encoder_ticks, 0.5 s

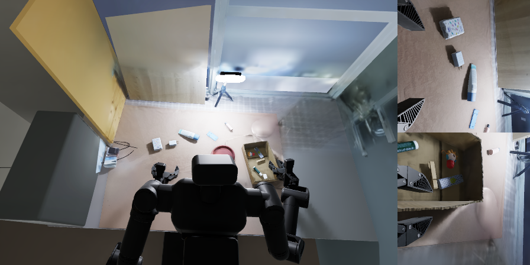R joints 34 -18 -30 -115 -12 31 34, 346 -439 56, 75 16 -64, 20 -98 -1, 44. L joints 57 15 4 -143 12 26 3, 275 234 101, 81 -9 -57, -12 -99 -1, 108. Camera -142 39 1366, 45 2 -89, 6 -100 1
2435,1841,1702,737,1915,2405,2439,44,2702,2222,2091,420,2181,2345,2081,108

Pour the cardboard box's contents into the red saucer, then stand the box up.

2437,1827,1710,737,1901,2412,2423,0,2702,2222,2091,420,2181,2345,2081,108
